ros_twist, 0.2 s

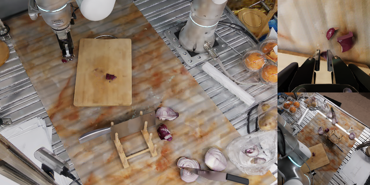R 550 -146 45, 0 0 -100, -27 -96 0, 14. Camera 642 543 999, -25 -38 -89, -88 48 4

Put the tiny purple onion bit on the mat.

twist: {linear: {x: 0.000, y: -0.003, z: -0.001}, angular: {x: 0.00, y: 0.00, z: 0.00}}
gripper: {position: 0.000}
